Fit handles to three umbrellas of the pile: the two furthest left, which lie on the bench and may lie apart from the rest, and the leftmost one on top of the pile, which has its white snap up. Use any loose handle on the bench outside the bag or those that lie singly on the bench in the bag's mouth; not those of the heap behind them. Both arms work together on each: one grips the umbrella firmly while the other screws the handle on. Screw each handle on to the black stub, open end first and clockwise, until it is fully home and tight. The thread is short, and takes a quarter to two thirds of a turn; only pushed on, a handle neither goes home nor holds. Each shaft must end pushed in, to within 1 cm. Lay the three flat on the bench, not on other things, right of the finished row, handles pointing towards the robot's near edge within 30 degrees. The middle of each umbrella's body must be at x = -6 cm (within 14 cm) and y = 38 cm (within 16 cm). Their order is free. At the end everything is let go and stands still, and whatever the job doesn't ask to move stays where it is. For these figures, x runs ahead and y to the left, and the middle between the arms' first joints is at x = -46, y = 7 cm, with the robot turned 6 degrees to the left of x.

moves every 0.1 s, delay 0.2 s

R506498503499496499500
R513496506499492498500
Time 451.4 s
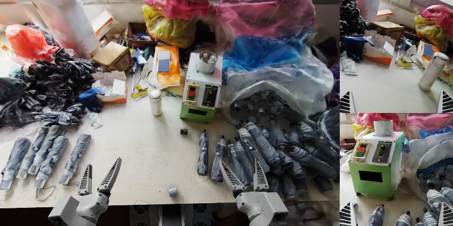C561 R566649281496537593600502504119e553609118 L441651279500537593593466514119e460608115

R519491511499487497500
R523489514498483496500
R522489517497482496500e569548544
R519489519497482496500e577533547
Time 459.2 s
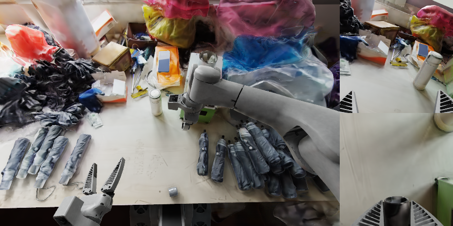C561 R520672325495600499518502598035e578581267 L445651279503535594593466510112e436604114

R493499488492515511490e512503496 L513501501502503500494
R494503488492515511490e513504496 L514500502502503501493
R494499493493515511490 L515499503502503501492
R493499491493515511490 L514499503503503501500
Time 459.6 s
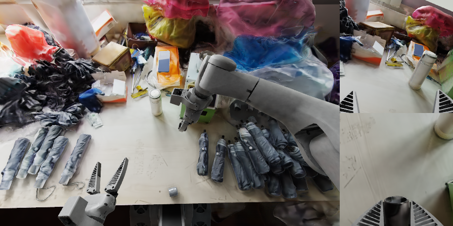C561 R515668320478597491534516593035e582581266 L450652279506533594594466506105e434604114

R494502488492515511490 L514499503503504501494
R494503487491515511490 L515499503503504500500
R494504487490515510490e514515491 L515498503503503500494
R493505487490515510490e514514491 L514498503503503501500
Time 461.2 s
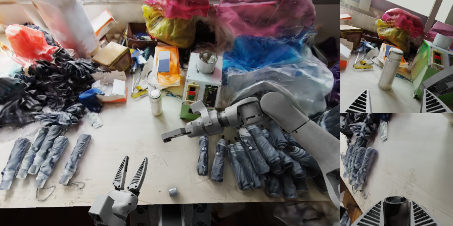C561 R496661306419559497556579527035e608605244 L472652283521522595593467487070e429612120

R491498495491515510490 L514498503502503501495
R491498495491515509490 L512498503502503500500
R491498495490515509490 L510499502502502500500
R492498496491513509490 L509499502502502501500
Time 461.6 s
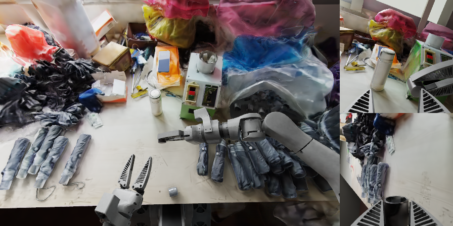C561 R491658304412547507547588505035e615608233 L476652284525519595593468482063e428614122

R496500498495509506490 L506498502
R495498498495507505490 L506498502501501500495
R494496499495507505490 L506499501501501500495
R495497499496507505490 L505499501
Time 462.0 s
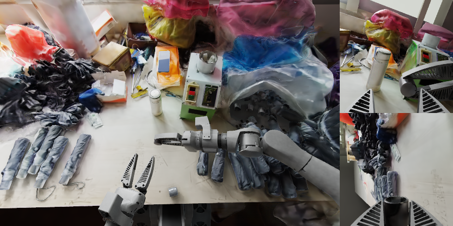C561 R488657302409539516538592490035e619610226 L479652284526518595593468480061e428616123

R496498499496506504490 L505498501
R498498500497505503490 L504498501501501500500
R498498500498504503490 L504499501501502501500
R497497500497505503490 L505498502
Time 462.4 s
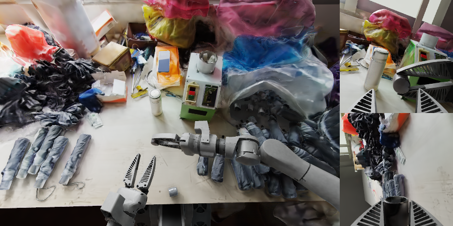C561 R486656302409535521532593482035e621611222 L480652284527518595593468480058e428617124

R496497500497505504490 L506499502502501500500
R498498500498504502490e500506492 L505500501
L502499501
R500503498 L502497501
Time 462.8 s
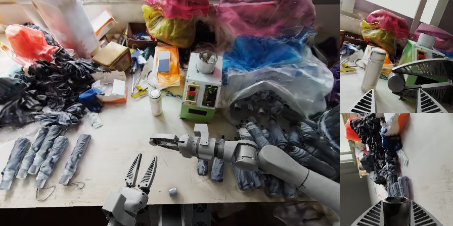C561 R485654302409532525527594478035e621611220 L481652284528516595592468478058e428617124

R501502500 L502498501
L502498501
L501498501
hold
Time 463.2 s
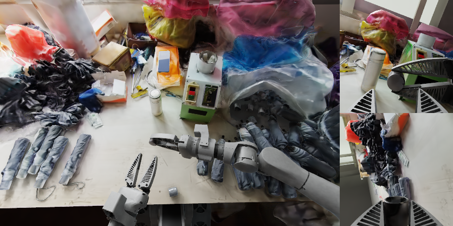C561 R485655301409533525527594477035e621612219 L482652285528516595592468478058e428618125

hold
L503501510
L506503521
L508506529
L509506532
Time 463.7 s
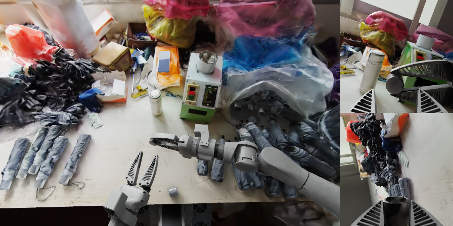C561 R485655302409532525527594477035e621612219 L483652288528515595592469477058e429621128

L508505527
L506504522
L504504516
L503503512
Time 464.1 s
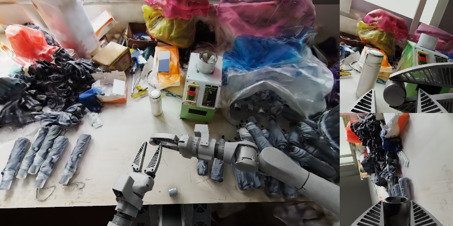C561 R485655302409532525527594477035e621612219 L486654299528515595592469477058e431630136

L502503506500499500460
L500503502500499500460
L500501500500500500461
L500501500500500500463
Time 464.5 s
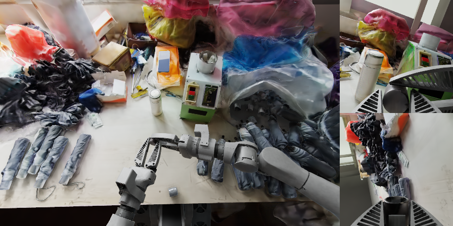C561 R485655302409533525527593477035e621612219 L487654302528515595592469478038e432633139

L500501500500500500464
L500501500500500500464
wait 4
R499500500500500500530
R499500500500500500530
R499500500500500500528
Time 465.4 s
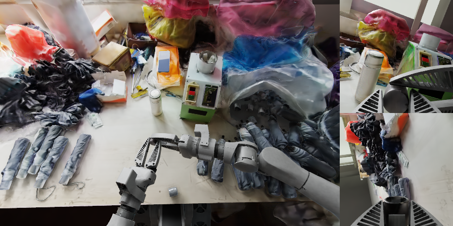C561 R485655302409533525527593477036e621612219 L487654302528515595592469478038e432633139

R500500500500500500506
hold
hold
hold
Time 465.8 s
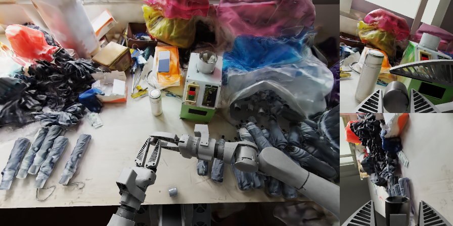C561 R485655302409533525527593477064e622612218 L487655302528515595592469478037e432633139

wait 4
R513497500
R525493500
R535495501500497496500
R539498502500494493500
R533498504501495493500e503493502
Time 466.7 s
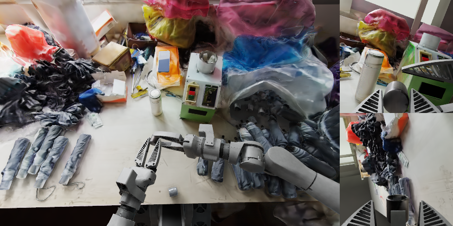C561 R492654301409534524529593477064e623609218 L487655302528515595592469478038e432633139

R527503504501493489500e497498511
R524515498498489485500
R524509502499487484500 L500500497497501497490
R525505504501488484500 L499499494495502493490
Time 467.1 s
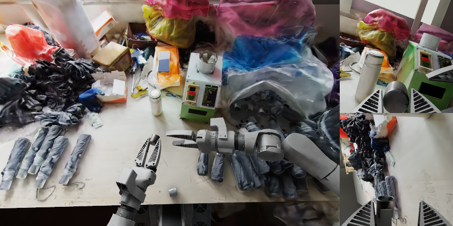C561 R505657302413548514545587480064e623606221 L487655302528515595592469478038e432633139

R526505504501488484500 L498500490491502489490
R528505504501488484500 L498501487489502486490
R529503505501488484500 L499500486488503485490
R531503504501488483500 L499500486488503485490
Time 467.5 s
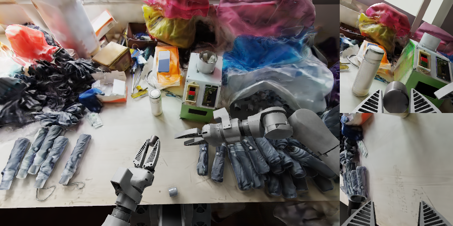C561 R516661302426567500567574489064e618603233 L486654299532520592587454480038e433632137

R533502504502489483500 L500499485489503485490
R535500505502489483500 L499500485489503484490
R521498504501493490500e496475517 L500501491493502490490
R522496505502494491500e498472514 L500500493494502492490e512503500
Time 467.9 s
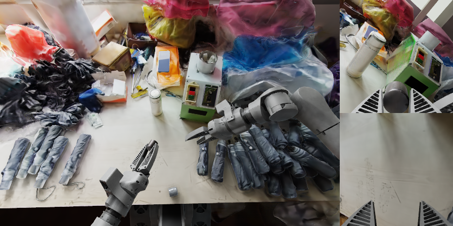C561 R530664302445583490583556501064e614597243 L485654293541526587573434485038e435630134

R533495507503493487500 L498498491492502489490
R528495507503494488500 L500497492493501490490
R527495504502495490500 L500498494494501491490
R534497501502495488500 L499498493493502490490
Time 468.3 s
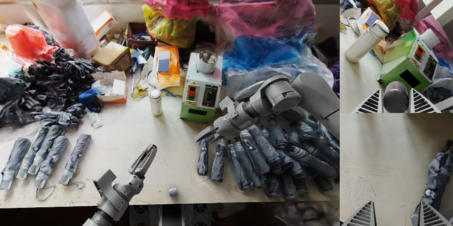C561 R540664303458590487590543509064e612588248 L485654290546529584564424490038e439631134

R537497501502495487500e502472505 L499499492493502490490
R536493502503495489500e504471502 L500499492493502491490
R536488505504496490500 L499499493493502491490e489502505
R537489503504497490500 L499499493493502490490e482500504
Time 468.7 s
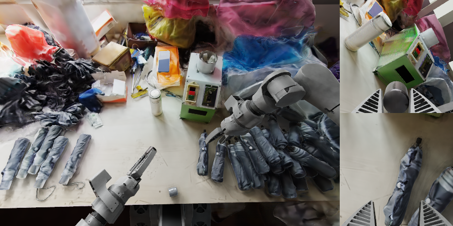C561 R554665302474596486595528515064e613581249 L484653287552530580553415497038e440632135

R527493501502498493500 L497501495495501494490
R528493500502499493500 L497501496495501494490
R535493499503499492500e510480490 L498499494494501491490
R539489500504500492500 L498500493493501491490
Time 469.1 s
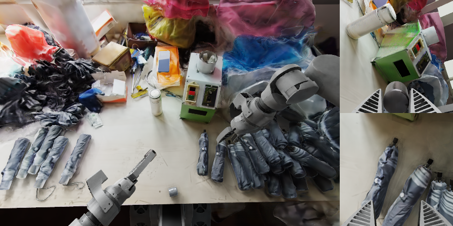C561 R565663302485598488597517519064e615574247 L484652284557530576543410503038e435632137

R525489503504500495500 L498500495495501494490e482494500
R527490501504501495500 L497500495496501494490e480493500
R534490498504502495500e512484484 L497501493494501492490
R536489498504502495500e512482483 L496502493493501491490
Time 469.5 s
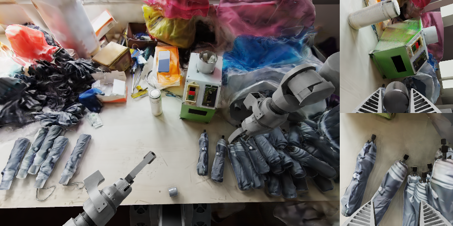C561 R577660302493599493598508520064e619569243 L484651282562528573533406508038e430631138

R524486503504501497500 L496502495495501494490
R520489502503501497500 L496502494494501493490
R520493499502501497500 L496500494493501492490
R519494498502501497500 L495502494494500493490
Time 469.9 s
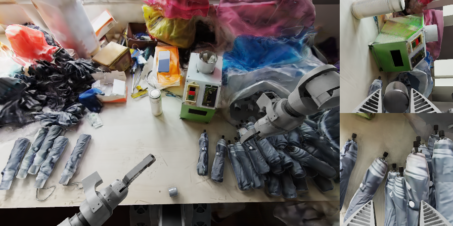C561 R588656301498600497598502518064e622565238 L484651279567527569523404515038e424629138

R516496498e504487491 L496501495495500494490
R511497499e502484494 L497501497496500496490
R503492505 L496501496495500495490
R502495505 L496500494494501492490
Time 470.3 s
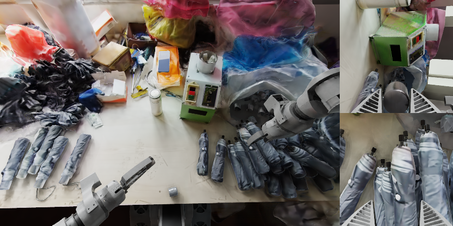C561 R593655300500600497598500517064e624563236 L484651277570526567515403521038e420627138

R503500502 L496502494494501492490
R503500501e500488498 L496502495495500494490
Re499485498 L497501497497500496490
R501494506 L497501497496500495490
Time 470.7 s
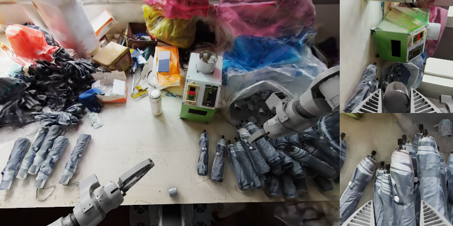C561 R594656299500600497599500517064e624560235 L483651275573523564506404527038e416626139

R501499501 L497500496495501494490
R501502499 L498501496495501495490
R500502498e499487497 L498502498497500497490
R501501499e499488498 L498501499
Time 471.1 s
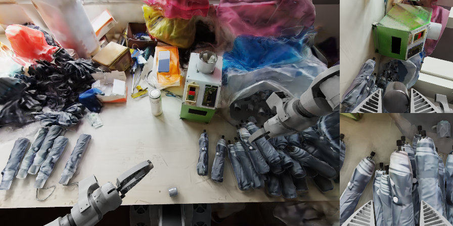C561 R594654301501600499598500517064e623557235 L483650273576521562501405532038e414624139

R499495504
hold
R501502498
R501502498
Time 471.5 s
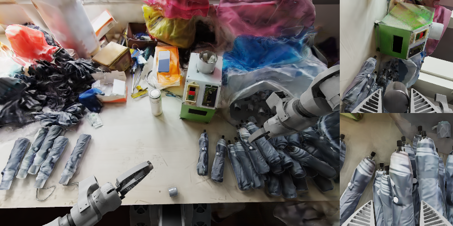C561 R594654301501600499598499517064e623555235 L483651273576521562500406533038e413624139

hold
hold
hold
hold
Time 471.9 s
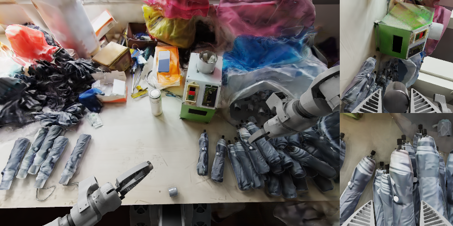C561 R594654301501600499598500517064e623555235 L483651273576521562499406533038e413624139

hold
R502512503501499500495
R503523505501498500495
R501534503499498501492
R501538502498497500500
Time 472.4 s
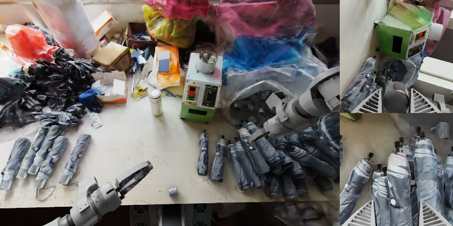C561 R595658303501600501598499519058e623557236 L482651273576521562499406533038e413624139

R501529500e497507506
R499523498e498501503
R499519502
R499519501
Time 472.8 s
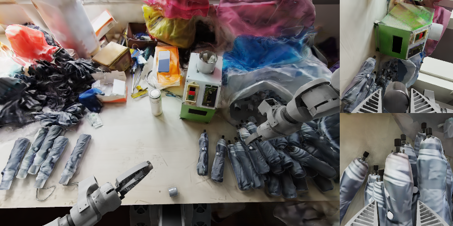C561 R596669304501600499598499521053e622562238 L482651273576521562499406533038e413624139

R499520497
R498516498
R498513499
R498507499500499501460e499496501
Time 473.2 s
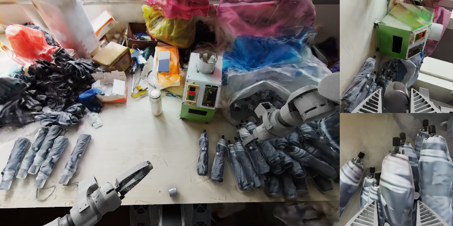C561 R596676304502600499598499521053e622563239 L482651273576521562499406533038e413624139

R498503499500500501460e499494500
R500498501501500500460
R499498502501500500460
R500500500500500500460
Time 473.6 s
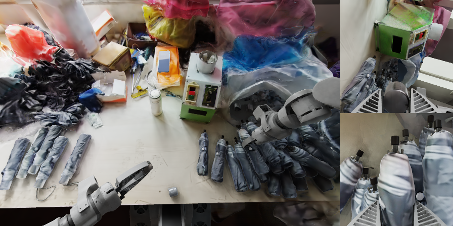C561 R595678304501600499598499522046e622563239 L482651273576521562499406533038e413624139

R501500500
R502500500
R501499499
R501498499
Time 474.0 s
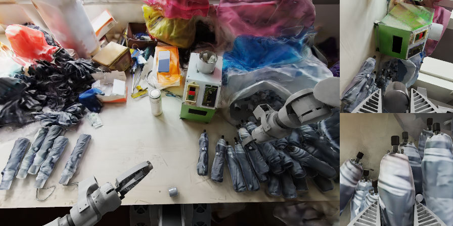C561 R595678304501600500598499521046e622562239 L482651273576521562499406533038e413624139

R500485499e498486500
R500472500e498479499
R482460505503494500490
R468458503505489499490
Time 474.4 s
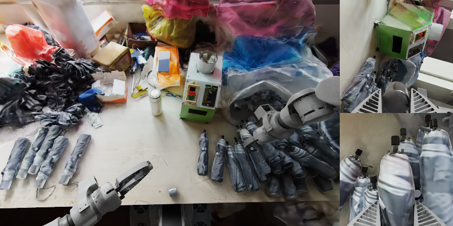C561 R596673303501600499598499521046e622559238 L482651273576521562499406533038e413624139

R462471500506487499490
R463484501506487499490
R462491503506488500490
R462492503506487500490
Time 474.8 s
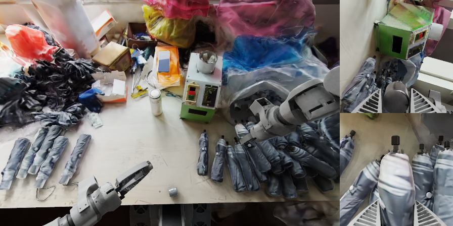C561 R583662303502600506593496536045e621552238 L482651273576521562499406533038e413624139

R462492503507485499490e494489504
R467494502506487499490e494489504
R466494501505487500490
R464494502506485500490
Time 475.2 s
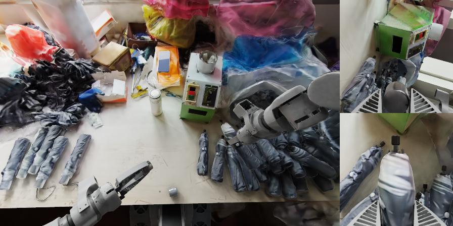C561 R569660303501599514585492552045e619549239 L482651273576521562499406533038e413624139

R469495501505487500490
R469498499504486500490
R465497501505483500490
R474499499503488500490
